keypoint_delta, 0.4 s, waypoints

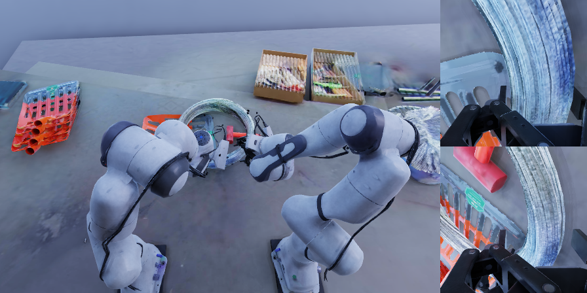R 70 1012 649, -53 76 38, 36 60 -71, 77. L -90 1072 626, -1 97 25, -18 24 -95, 69. Camera 1093, -2 83 56, 100 2 0

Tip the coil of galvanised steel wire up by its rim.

R500501499497497504501502497 L500500500501498505499501496
